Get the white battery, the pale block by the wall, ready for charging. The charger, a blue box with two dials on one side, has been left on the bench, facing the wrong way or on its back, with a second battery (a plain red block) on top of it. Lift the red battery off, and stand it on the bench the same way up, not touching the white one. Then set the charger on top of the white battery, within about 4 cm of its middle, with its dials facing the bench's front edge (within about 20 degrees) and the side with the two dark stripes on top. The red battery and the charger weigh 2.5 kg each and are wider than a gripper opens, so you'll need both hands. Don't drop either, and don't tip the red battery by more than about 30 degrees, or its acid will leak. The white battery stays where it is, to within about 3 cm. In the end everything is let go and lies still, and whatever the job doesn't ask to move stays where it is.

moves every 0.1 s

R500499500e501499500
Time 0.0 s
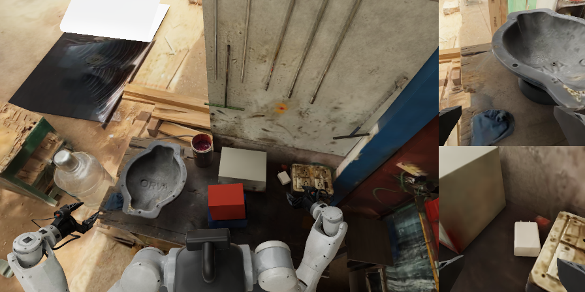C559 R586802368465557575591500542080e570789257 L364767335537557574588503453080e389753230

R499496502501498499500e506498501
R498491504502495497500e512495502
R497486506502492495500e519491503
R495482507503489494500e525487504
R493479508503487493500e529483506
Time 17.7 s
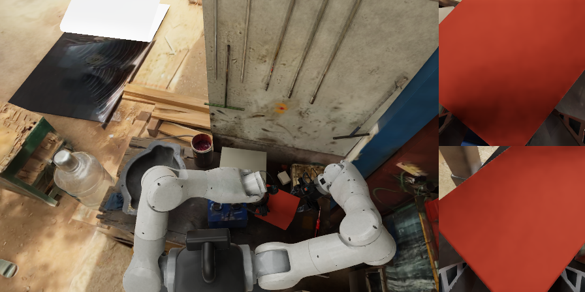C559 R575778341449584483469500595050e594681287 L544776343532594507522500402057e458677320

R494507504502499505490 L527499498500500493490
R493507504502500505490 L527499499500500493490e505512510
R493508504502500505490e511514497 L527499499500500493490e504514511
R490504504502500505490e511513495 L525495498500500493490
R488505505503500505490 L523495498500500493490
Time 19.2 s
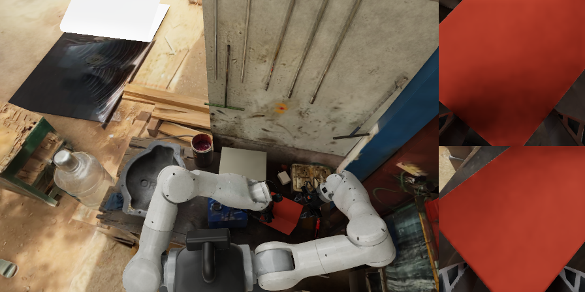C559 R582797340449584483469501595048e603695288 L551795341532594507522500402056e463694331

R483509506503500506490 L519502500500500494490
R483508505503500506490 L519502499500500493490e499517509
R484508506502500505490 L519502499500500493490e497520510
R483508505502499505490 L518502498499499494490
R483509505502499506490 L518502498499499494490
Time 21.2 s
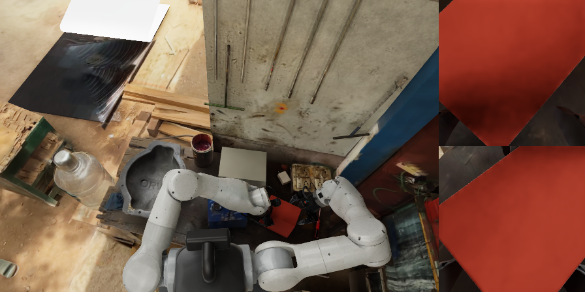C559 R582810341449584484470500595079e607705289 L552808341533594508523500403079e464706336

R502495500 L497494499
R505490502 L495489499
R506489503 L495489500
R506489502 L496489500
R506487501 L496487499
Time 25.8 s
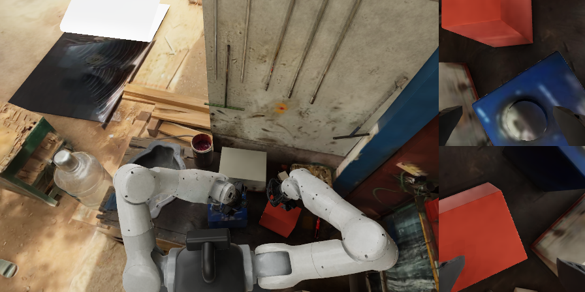C559 R558786352485598513435480574079e595681282 L518787348536593512450530419079e435679325

R488499502504495500500 L489499503503507499500
R488500502504494501500 L489500503503506499500
R485500502505492502500 L488500503503509499500
R483499502505491502500 L486500504504510499500
R487499502504493502500 L489500504503506499500
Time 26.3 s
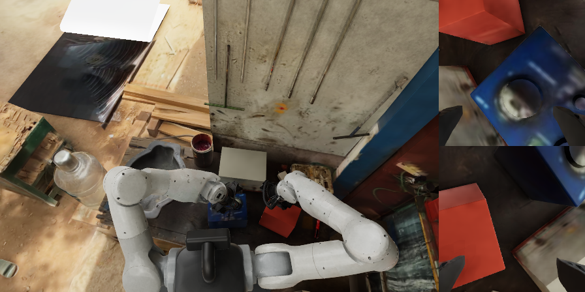C559 R552786354482597519427474563079e596682282 L513787350539591511439535429079e429678323

R487500502503493503500 L489500503502506499500
R485501502504491503500 L488500504503509498500
R483501502505490504500 L486501505504509498500
R488501500503493503500 L490501503503505499500
R489501500502493503500 L491500503502506498500
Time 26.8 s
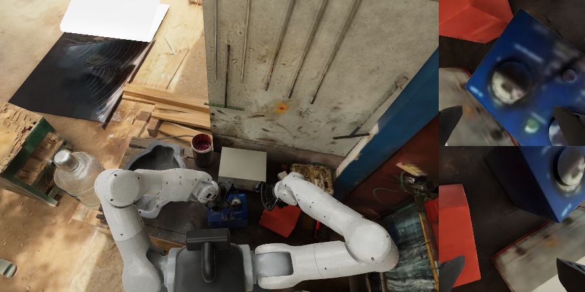C559 R546786355475594522420467551079e598685282 L507787351543590510430540441079e424678321

R485501501503490504500 L489500504503509497500
R483501502503489506500 L486501506504509498500
R483502502503489506500 L486501504503509498500
R484502503503490506500 L486501504503509497500
R485502502502490506500 L487501505503509497500
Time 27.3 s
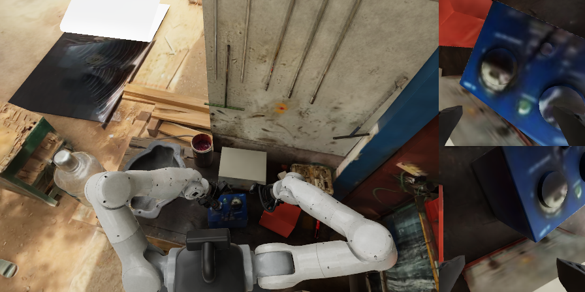C559 R539786356463591521416458534079e601690283 L501788353549587507423546455079e418679320

R486502502501490507500 L488501504502509497500
R486502501500490507500 L488501505502508497500
R487503501500491506500 L489502505502507497500
R491503501501495504500 L493501504502504498500
R491503500500495504500 L493501504501503498500
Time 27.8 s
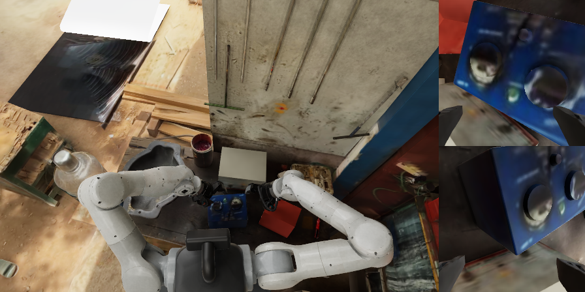C559 R534787356452586516416450520079e605698286 L496788354553585503420551468079e413681319

R490502500500493505500 L493501503501505497500
R491503501499494505500 L492501504502505497500
R492503500499494504500e501506509 L493501503501505498500
R493503500500495503500 L494501503501504499500
R494503500499496503500 L495501503501503498500
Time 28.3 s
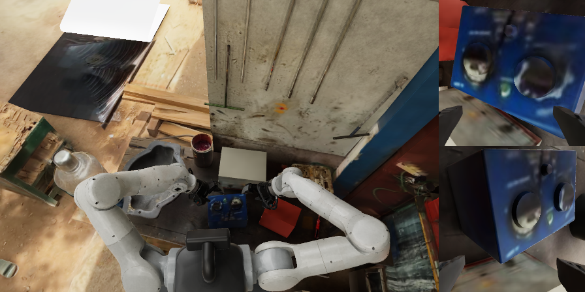C559 R529787357444583509418444510079e606702290 L492789355556583499419555478079e409683319

R494502500499496503500 L496500502501503498500
R495503499499496502500 L495501503501503499500
R495503499499496502500 L496500503501503498500
R496503500499496502500 L496501502500503498500
R497503500499497502500 L496501502500502499500
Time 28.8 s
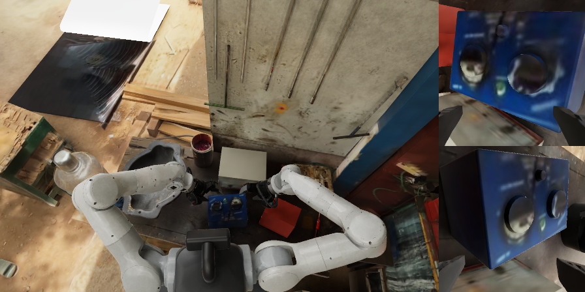C559 R527788357440580504420440505079e605703294 L490789356558581497419557484079e407685319

R496503499500497502500 L496501503501502499500
R496502499500497502500 L497500502501503499500
R497501500e496494506 L498500502
R497501500499498502500e495493508 L498500502500501499500
R497502500499496501500 L497501502500502498500
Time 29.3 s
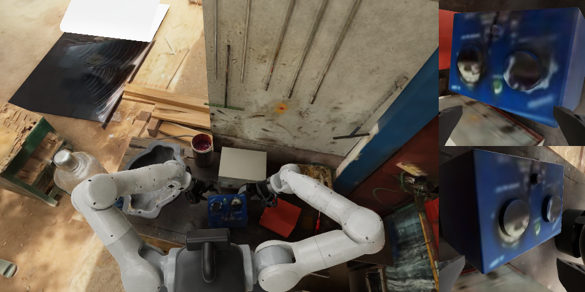C559 R525788357437578501422437501079e604702296 L489789356559581495419558488079e405686319

R497502500499496501500 L496501502501503498500
R497503500499497502500 L496501502501503499500
R496503500500497502500 L496500502500502499500
R497502499e495494507 L498500502
R499501499e495493505 L499500502
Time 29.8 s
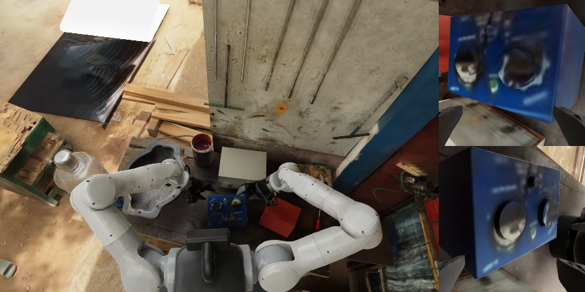C559 R523789357435576497424435498079e602701300 L487789357560580493420559491079e404688319

hold
hold
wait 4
R498506501497499500500 L499506500
R497511502495499500500 L498511499499500499500
R498516500494499499500 L498513499498499500500
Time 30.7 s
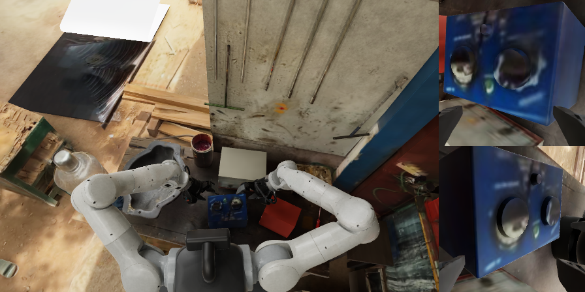C559 R523791358436576494424435499079e600700304 L487792357561579492420560491079e404689320

R498512498495499499500 L499509500
R498510498495500500500e489494515 L501508501
R498510499495500500500e488494516 L501510501499500500500
R500512500496499499500 L502510500
R498510499496499499500 L502509500499500500500
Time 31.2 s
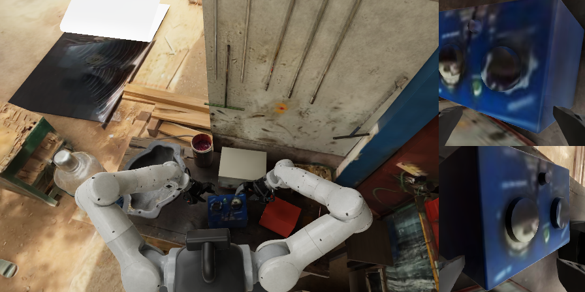C559 R522795358436576489424436503079e596699310 L487796357560579491420559489079e405692322

R498509499496500499500 L502508500
R498508499497500500500 L502507501499500500500
R498507499497500500500 L502506501
R499507499497500500500e489495511 L502505500
R499505499e488494511 L501504500
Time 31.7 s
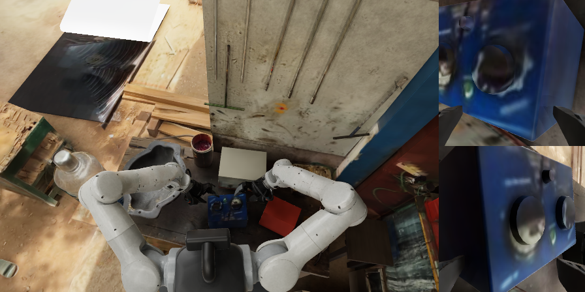C559 R521799358436575485424436507079e592698315 L487800357560579490420559488079e406694325

R500506499498499499500 L502504501499500500500
R498504500 L503504501
R497504499498500500500 L503503500
R497504499 L503503500
R497504500498500500500 L503503501
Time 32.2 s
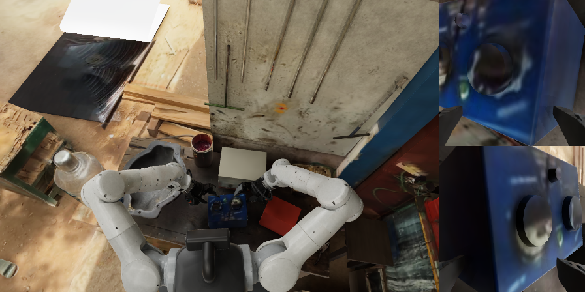C559 R521801358436575483423437508079e589698318 L488802357560579489420559487079e407696326

R497504500e490497509 L503503501499500499500
R497504499498500501500e489496509 L503503501
R498505499 L503504500
R499504499 L502502500
R497501499498500500500 L503500500
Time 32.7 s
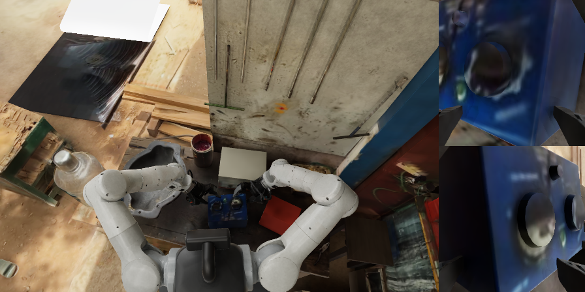C559 R519803359436574481424436510079e586697321 L489803357561578488421560487079e407697327

R496500499 L504499501
R496500499 L504500500500500499500
R496500499 L503500500
R496499499e495498503 L503499500
R496499499e495498503 L503499500
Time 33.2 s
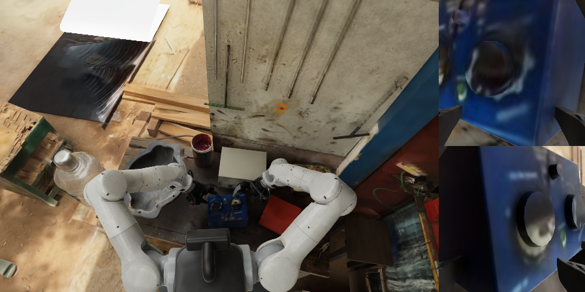C559 R519803359436575481423437511080e585697322 L489803357561578488421560487079e408697327

R496499499 L503499500
R496499499 L503499500
R496499499 L503499500
R496499499 L503499500
R496499499 L503499500
R496499499 L503499500
R496499499 L503499500
R496499499 L503499500
R496499499 L503499500
R496499499 L503499500
R495497499 L504498500
R494496499 L506497501
R493495501500501503500 L509495503500500498500
R491493502500501504500 L511493505501501497500
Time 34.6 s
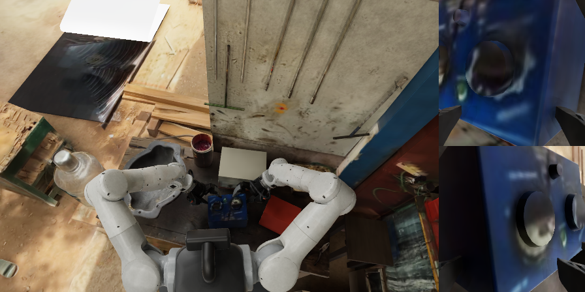C559 R519803359437575481423437511080e584696323 L490803357561578487421559487081e408697328

R492493506500503504500e495496502 L513493510501503497500
R493493509500505504500e494495502 L515493514501504497500
R494493510501505503500 L516493516501503497500
R494493510501505503500 L516492515501504496500
R500500500500500500500 L500500500500500500500
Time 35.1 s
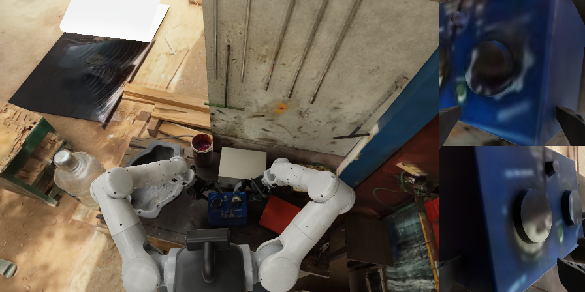C559 R520802362435574486424436515080e583695323 L490804361559579483420559492081e411699330

R500500500500500500500 L500500500500500500500
R496501494 L500499494
R496501494 L500499495
R496500495
R496499495
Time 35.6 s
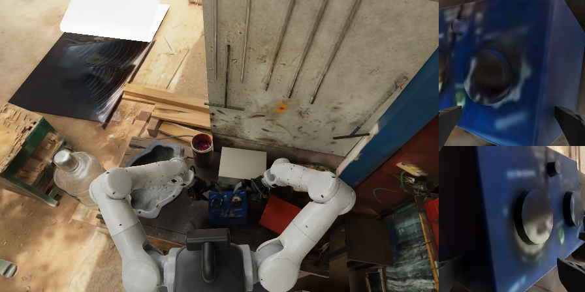C559 R520802362435575487424437515080e583694323 L490803360560578483420559492080e410699330

R496499495
R495500494498498501500 L501499502501498500500
R493500493498497501500 L502498503502495500500
R492499495498498502500 L503497502502496499500
R491497496499499503500 L505495502
R490496498 L507495503500501498500
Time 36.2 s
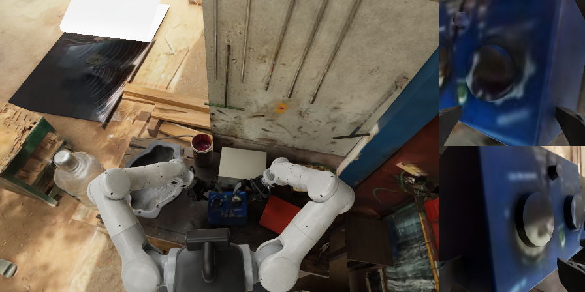C559 R520803362436575484423437513080e583695323 L490803361560579487420559490080e410698329

R490495499499501503500e493496503 L508494505
R491495500499502503500e493496503 L509494507
R491495501499502503500 L510493508501501497500
R491495503500502503500 L511493509501502497500
R492495504500503503500 L512493510501502497500
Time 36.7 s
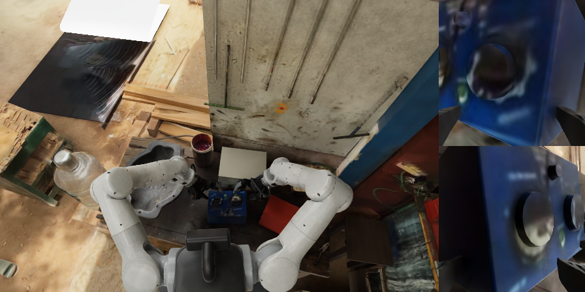C559 R520802362435575485424437515080e581694324 L490803362559579484419559492081e411699330

R493495505500503503500 L514493511501502497500
R500500500500500500500 L500500500500500500500
R500500500 L500500500500500500500
L502500502
hold
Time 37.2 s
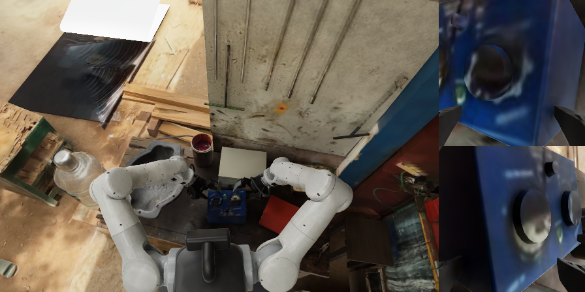C559 R519802364434574487425436516080e581693324 L489803362559579484419558492080e411699330

hold
hold
R498499500500499500500 L502498500500499499500
R497498500500497499500 L502497501500498498500
R496497500500498500500 L503496502
R494495502 L504495502501499498500
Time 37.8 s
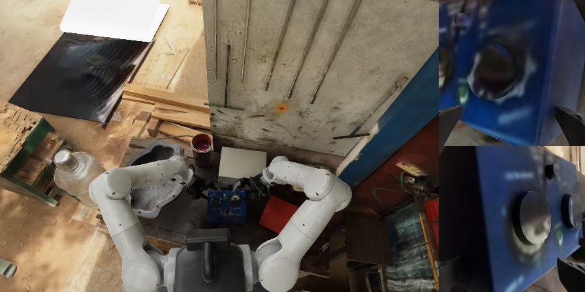C559 R519802363436575485423437515080e580693325 L490803363560579485420559491080e410699330

R493494502501500502500 L506494502
R492493503501500503500 L507492503
R492492504501501503500e495495501 L507492505
R492492505501502503500e493495501 L508492506501501497500
R493493506501502503500 L508492507501501497500
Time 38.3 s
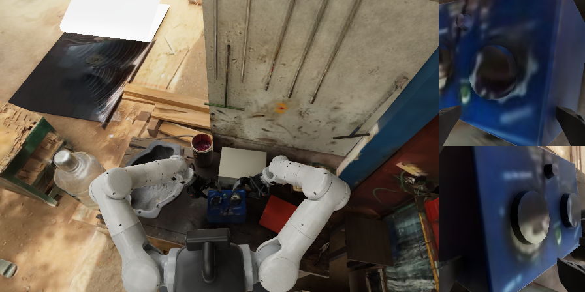C559 R519801364436575486424437514080e578692325 L490802363559579484420559492081e411699330

R493493505501502503500 L509493507
R493494506501502503500 L509493508501501497500
R493494506501502503500 L509493508500501497500
R493494506500503503500 L509494508
R493494506500503503500e494496502 L510494507501501497500
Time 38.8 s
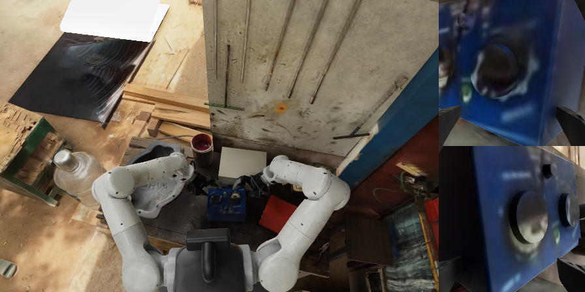C559 R519801366435575488424437516080e578692325 L490802366559579483420559493081e412700331

R494494505501502502500e494496502 L510493507501501497500
R493494505 L510493507500501497500
R493494505501502502500 L510493507
R493494506501503503500 L510494507501501497500
R493494506501502503500 L510493507501501497500
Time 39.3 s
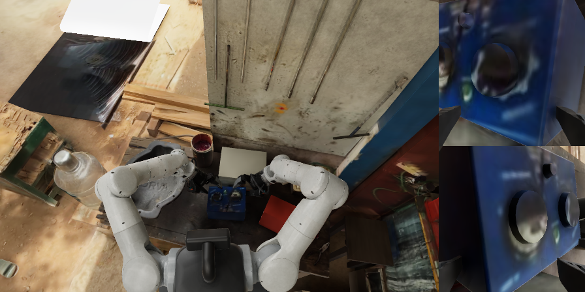C559 R520801368435575490424437517080e577691325 L490802369559579482419559496081e414701332

R493495506500502503500 L511493506
R493495506500502503500 L511493507500501497500
R493495506501502503500 L511493506500501497500
R493495506501502503500 L511493506501501497500
R493494506501503503500e494496501 L511493506500501497500
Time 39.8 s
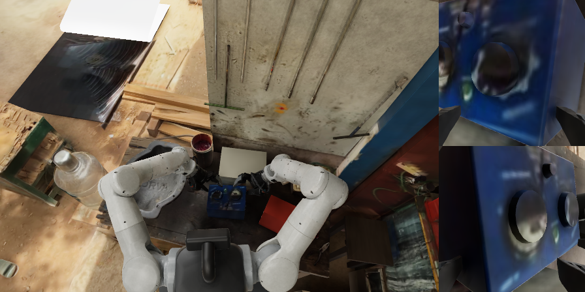C559 R520801369434575492425437519080e577691326 L491802371558579481419559498081e415702333

R493494504501503502500e494495501 L512492505500501496500
R493493502 L512492503500501496500
R492492500500502503500 L512491500500501496500
R492491499500502503500 L512490498500502497500
R492490497500502503500 L512488497500502497500
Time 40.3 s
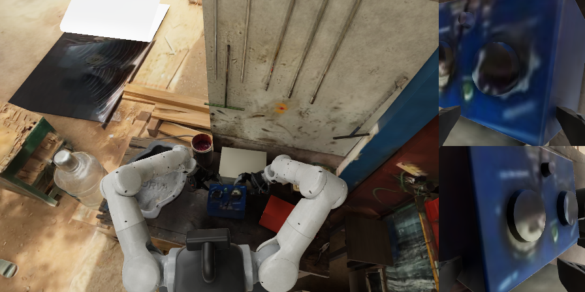C559 R521800370435576495425437521080e576689325 L491801372558579479419559500082e416703334

R491490497500501503500 L512488496500501496500
R491490496500501504500 L511487495500501496500
R490489496500501504500 L511487494500501496500e501492497
R490489495500501503500 L511487494501500496500
R490489495 L510487493501500496500
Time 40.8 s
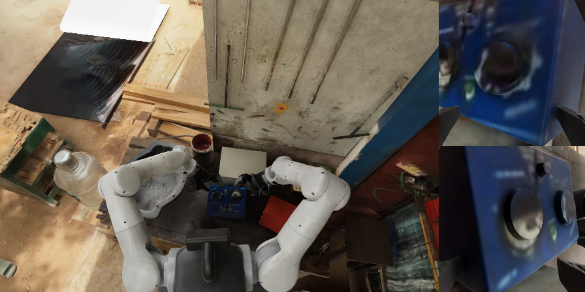C559 R521798368435576495425437522080e576687323 L491800370557579479419559502082e416700333

R490489494501500503500 L510487492501500496500
R490489494502500503500 L510487492502500496500
R490489493503500503500 L509487491503500496500
R490489492504500503500 L508487490504500496500
R490489491504500503500 L508487490505500496500
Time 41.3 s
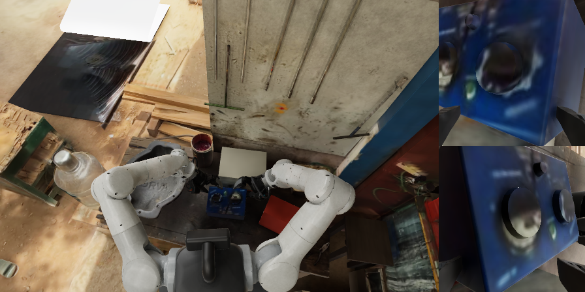C559 R520796365435576499425436518080e578684319 L491797367558580485420559506082e412697330

R491489491504500503500 L508488490505500496500
R491489490503500502500 L508488490505501496500
R491490490503500502500e501491489 L508488489505501496500
R491490490504500502500 L507489489505500496500
R491490489505500502500 L506489488505500496500
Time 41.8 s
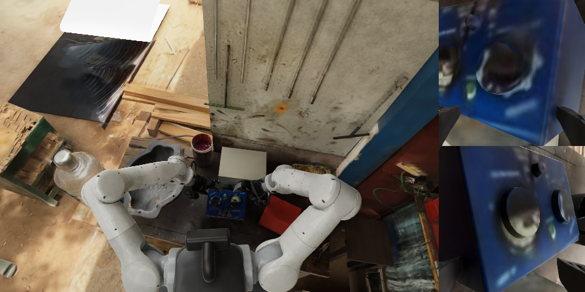C559 R520794361436577505424436514080e579681314 L490795363559580493421560512082e407694325

R491491488506499502500 L506489487506501497500
R491491487506499502500 L506490486507501497500
R492491486505500502500 L505490486507500497500
R492492486505500502500 L505491486506500496500
R492493486504499502500 L505492485506501497500
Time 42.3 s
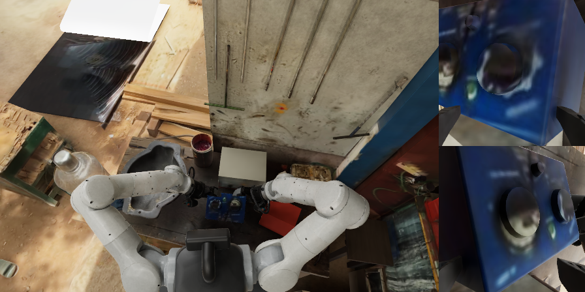C559 R519792356437577513424436507080e581677307 L490793358561579503422559519082e401691319

R492493485503499502500 L504492485506501497500
R492494484502500502500 L504493484506501497500
R492494484502500502500 L504494483506501497500
R492495484 L503494483506501497500
R492495484501499502500 L503495483505501498500
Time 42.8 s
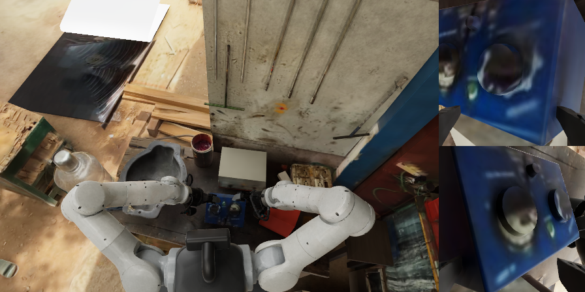C559 R518790350437576517423436504080e582675302 L489792352562577513423558527082e396691314

R492497488 L504496487503501498500e499495495
R493497488 L504496488502501498500
R493497486 L504497486502501498500
R493497486 L504497486502501498500
R493498486 L503497486
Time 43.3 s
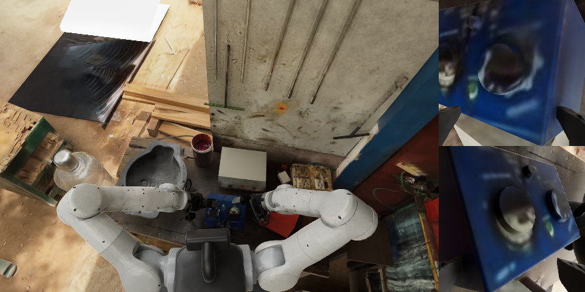C559 R518790347437576518423436503080e582674300 L488791349563576518423557530082e395690312

R492499486497499501500 L503498486
R493499487497499501500 L503498486
R493499487497499502500 L503499487
R493499488497499502500 L504499488
R493499488497499502500 L504499488
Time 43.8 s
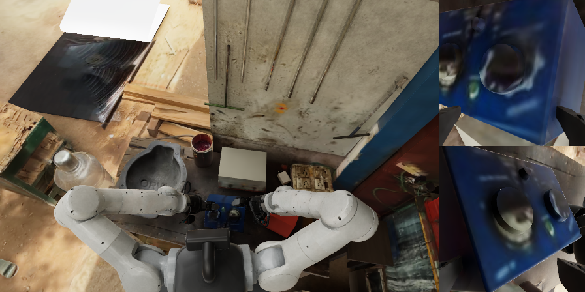C559 R518790345438576517423436504080e582673299 L488791346563575518423557530082e394689310

R493499487497499502500 L503500488
R493499487497499502500 L503500487
R493499488497499502500 L503500487
R493500488497499502500 L503500488
R493500488497500503500e504503498 L503500488
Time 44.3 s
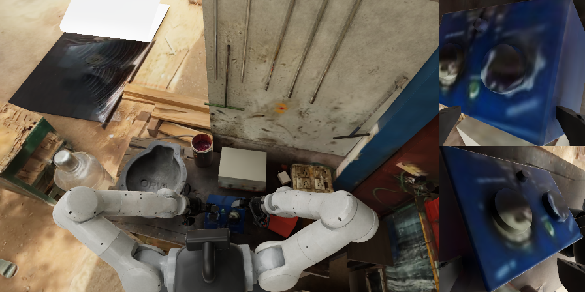C559 R517790343437577515423436506080e582673298 L488791344563575518423557530081e393689309

R493499488497500503500 L503500488
R493499488497499502500 L503500488
R493499488497499502500 L503500488
R493499489497499502500 L503500488
R493499489497499502500 L503500488
